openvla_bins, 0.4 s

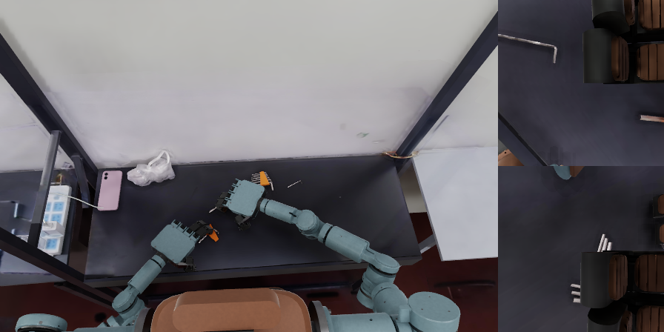R -36 168 1324, 19 56 81, 59 60 -55, 78, tips -75 -64 115, -94 -153 119, -72 -167 115, -14 -82 62, 6 -92 54. L -184 282 1270, -4 60 80, 21 -78 59, 117, tips -80 58 118, -106 188 105, -82 202 100, -12 82 61, 8 92 53. Camera 1284, 1 -45 -89

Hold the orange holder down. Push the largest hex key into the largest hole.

129 131 128 127 125 121 136 128 128 128 128 128 128 128 128 128 128 128 128 128 128 128 128 128 128 128 128 128 203 128 128 128 128 128 128 128 128 128 128 128 128 128 128 128
